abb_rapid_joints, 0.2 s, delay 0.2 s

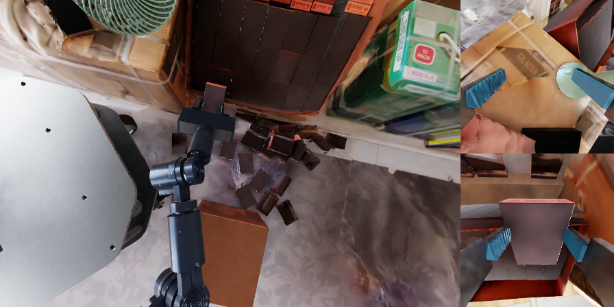R joints 141 -88 11 70 33 -39 29, 519 -2 265, 46 60 -66, -75 66 8, 61. L joints -78 50 73 -135 -86 38 -77, 463 394 562, 58 -2 -81, 0 -100 2, 92. Camera 439 -212 866, 7 5 -100, 86 -51 4
T_ROB_R: MoveAbsJ [141.1,-88.5,11.3,70.5,32.9,-38.6,29.3], vmax, fine, tool0;
T_ROB_R: g_MoveTo 61.4;
T_ROB_L: MoveAbsJ [-77.9,50.4,73.0,-134.8,-86.0,37.7,-76.7], vmax, fine, tool0;
T_ROB_L: g_MoveTo 91.6;

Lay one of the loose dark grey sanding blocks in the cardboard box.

T_ROB_R: MoveAbsJ [148.2,-94.9,10.9,62.5,40.4,-39.0,27.0], vmax, fine, tool0;
T_ROB_R: g_MoveTo 21.1;
T_ROB_L: g_MoveTo 91.4;
